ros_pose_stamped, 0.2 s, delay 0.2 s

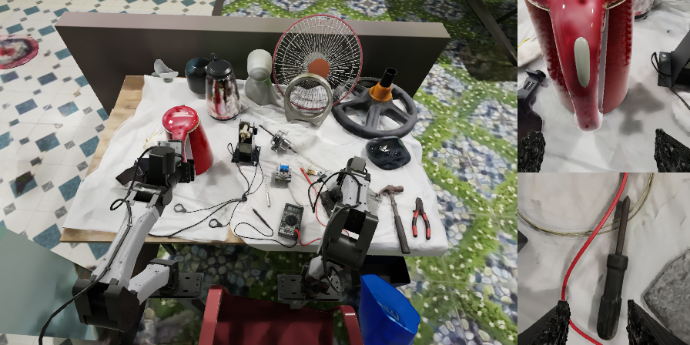R 284 -311 82, 21 12 -97, 47 -88 0, 39. L 330 205 247, 82 1 -58, 1 -100 0, 72. Camera -183 -42 996, 54 -1 -84, 1 -100 2
right_pose: {position: {x: 0.2841, y: -0.3114, z: 0.0820}, orientation: {x: -0.963, y: -0.238, z: -0.119, w: 0.032}}
right_gripper: {position: 0.0385}
left_pose: {position: {x: 0.3299, y: 0.2045, z: 0.2468}, orientation: {x: -0.888, y: -0.004, z: -0.459, w: 0.003}}
left_gripper: {position: 0.0724}

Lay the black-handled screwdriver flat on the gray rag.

right_pose: {position: {x: 0.2702, y: -0.3183, z: 0.0901}, orientation: {x: -0.972, y: -0.210, z: -0.108, w: 0.008}}
right_gripper: {position: 0.0375}
left_pose: {position: {x: 0.3241, y: 0.2154, z: 0.2417}, orientation: {x: -0.890, y: -0.036, z: -0.454, w: 0.021}}
left_gripper: {position: 0.0710}
